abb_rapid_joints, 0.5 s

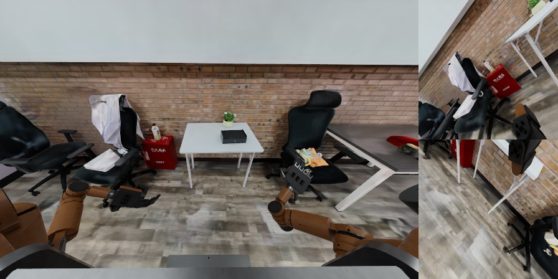R joints 113 -94 58 33 -83 -105 -27, 660 -531 60, 71 12 -70, -15 99 3, 150, tips -94 -46 167, -184 -207 116, -160 -231 112, -37 -91 42, -19 -109 34. L joints -75 -81 -147 83 -72 -107 11, 575 495 -48, 88 28 -37, 28 -96 -5, 151, tips -94 46 167, -183 207 115, -159 231 111, -37 91 42, -19 109 35. Torso joints 500. Base. Camera 91 0 717, 82 -1 -57, -1 -100 0
T_ROB_R: MoveAbsJ [113.1,-94.2,58.1,32.5,-82.9,-105.1,-27.0], vmax, fine, tool0;
T_ROB_R: g_MoveTo 150.0;
T_ROB_R: Set_thumb [-94.0,-45.6,167.2];
T_ROB_R: Set_index [-183.6,-206.5,116.0];
T_ROB_R: Set_middle [-160.1,-230.7,111.7];
T_ROB_R: Set_ring [-37.4,-90.5,42.5];
T_ROB_R: Set_little [-19.2,-109.3,34.2];
T_ROB_L: MoveAbsJ [-75.3,-80.6,-147.4,82.7,-71.8,-107.5,10.7], vmax, fine, tool0;
T_ROB_L: g_MoveTo 151.0;
T_ROB_L: Set_thumb [-94.3,46.0,166.8];
T_ROB_L: Set_index [-182.8,207.4,115.5];
T_ROB_L: Set_middle [-159.3,231.5,111.4];
T_ROB_L: Set_ring [-37.3,90.7,42.0];
T_ROB_L: Set_little [-18.7,109.3,34.8];
Set_torso [500.0];
Set_base [0.0,0.0,0.0];

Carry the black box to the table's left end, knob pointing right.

T_ROB_R: MoveAbsJ [113.2,-94.2,58.1,32.5,-82.9,-105.1,-26.9], vmax, fine, tool0;
T_ROB_L: MoveAbsJ [-79.8,-79.9,-139.7,80.0,-77.2,-104.6,4.1], vmax, fine, tool0;
T_ROB_L: Set_little [-18.1,109.0,35.8];
